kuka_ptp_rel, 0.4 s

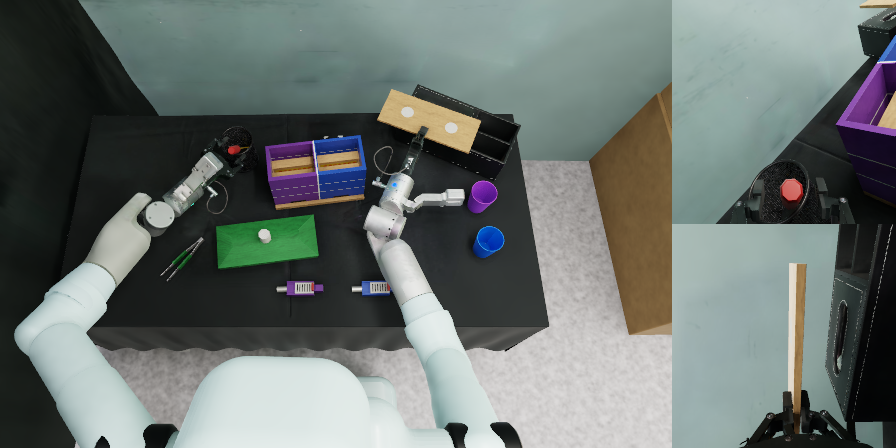R joints 32 4 -26 -57 111 -43 9, 685 -248 164, 92 -40 1, 1 0 -100, 6. L joints -61 44 88 -60 -50 -18 -6, 654 215 137, 81 -52 -27, -58 -70 -40, 50. Camera 46 -43 1177, 37 0 -93, 0 -100 -1

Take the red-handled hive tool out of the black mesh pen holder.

R: PTP_REL {A1 5.09, A2 -3.96, A3 4.41, A4 16.40, A5 3.30, A6 3.94, A7 11.10}
R: GRIP(0.0)
L: PTP_REL {A1 1.00, A2 -0.07, A3 -1.92, A4 0.07, A5 1.12, A6 0.45, A7 -0.50}
